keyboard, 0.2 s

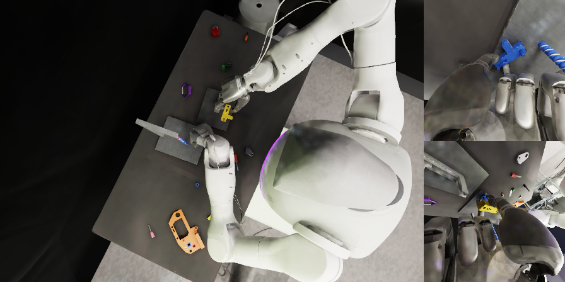R 63 928 219, -12 94 -32, 94 1 -33, 20, tips -50 -73 198, -48 -99 197, -29 -70 100, -9 -76 95, 8 -85 85. L -40 1058 125, -13 99 -7, -75 -5 66, 19, tips -44 83 192, -43 110 193, -23 78 97, -4 79 90, 17 85 83. Camera 1089, 0 100 9, 100 0 0

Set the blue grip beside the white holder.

R> x20 L> f2 x19
